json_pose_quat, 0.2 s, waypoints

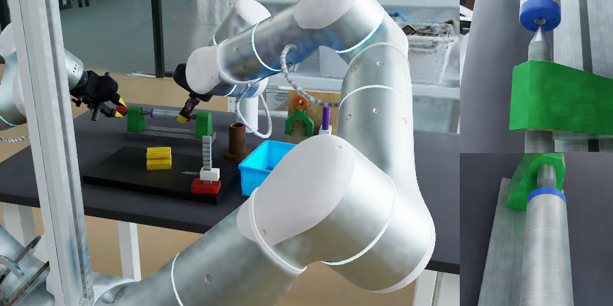R 765 134 74, 21 58 -79, 96 1 26, 26. L 759 323 74, 67 -33 -66, -71 -2 -71, 26. Camera -563 -394 560, 88 27 -39, 29 -96 -1
{"right": {"position": [0.765, 0.134, 0.074], "rotation": [0.125, -0.634, -0.701, -0.302], "gripper": 0.026}, "left": {"position": [0.759, 0.323, 0.074], "rotation": [0.156, -0.602, 0.684, -0.381], "gripper": 0.026}}

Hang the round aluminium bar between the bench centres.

{"right": {"rotation": [0.126, -0.634, -0.701, -0.302], "gripper": 0.000}, "left": {"rotation": [0.157, -0.603, 0.684, -0.380], "gripper": 0.000}}
